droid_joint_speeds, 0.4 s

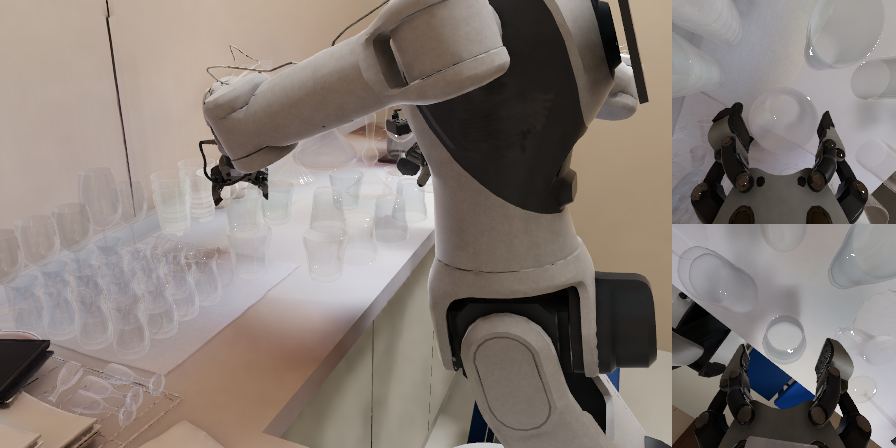R joints -141 -48 141 -127 -29 -43 60, 232 -395 96, 38 33 -86, 66 -75 0, 95. L joints 15 -89 -13 -58 27 -5 -56, 519 -118 99, 26 -43 -86, -85 -52 0, 93. Camera -185 946 509, 39 -85 -35, -91 -41 -1

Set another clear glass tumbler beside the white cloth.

[-0.05, 0.05, -0.14, 0.09, -0.22, 0.03, -0.25, 0.21, 0.03, -0.02, 0.02, 0.04, 0.02, -0.02, 0.05, 0.48]
